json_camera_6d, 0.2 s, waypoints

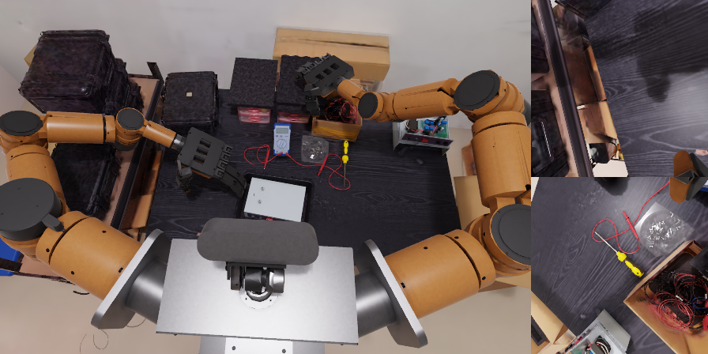R 190 -280 1183, 15 59 79, -18 80 -57, 150, tips -94 -47 167, -182 -205 118, -158 -229 115, -37 -90 44, -18 -109 36. L -214 22 1103, -38 51 78, 83 -18 52, 150, tips -95 48 166, -181 206 118, -155 228 116, -37 91 41, -19 109 34. Camera 1194, -1 -42 -91
{"right": {"position": [0.190, -0.280, 1.183], "rotation": [0.972, 0.053, -0.230, -0.179, 0.803, -0.569], "gripper": 0.150, "thumb": [-0.094, -0.047, 0.167], "index": [-0.182, -0.205, 0.118], "middle": [-0.158, -0.229, 0.115], "ring": [-0.037, -0.090, 0.044], "little": [-0.018, -0.109, 0.036]}, "left": {"position": [-0.214, 0.022, 1.103], "rotation": [-0.407, -0.843, 0.353, 0.832, -0.183, 0.524], "gripper": 0.150, "thumb": [-0.095, 0.048, 0.166], "index": [-0.181, 0.206, 0.118], "middle": [-0.155, 0.228, 0.116], "ring": [-0.037, 0.091, 0.041], "little": [-0.019, 0.109, 0.034]}}

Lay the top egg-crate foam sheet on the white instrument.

{"right": {"position": [0.185, -0.299, 1.185], "rotation": [0.961, 0.131, -0.244, -0.257, 0.749, -0.610], "gripper": 0.150, "thumb": [-0.094, -0.047, 0.167], "index": [-0.182, -0.205, 0.118], "middle": [-0.158, -0.229, 0.115], "ring": [-0.037, -0.090, 0.043], "little": [-0.018, -0.109, 0.036]}, "left": {"position": [-0.214, 0.022, 1.103], "rotation": [-0.407, -0.842, 0.353, 0.832, -0.183, 0.524], "gripper": 0.150, "thumb": [-0.095, 0.048, 0.166], "index": [-0.180, 0.206, 0.119], "middle": [-0.155, 0.228, 0.117], "ring": [-0.037, 0.091, 0.042], "little": [-0.018, 0.109, 0.035]}}
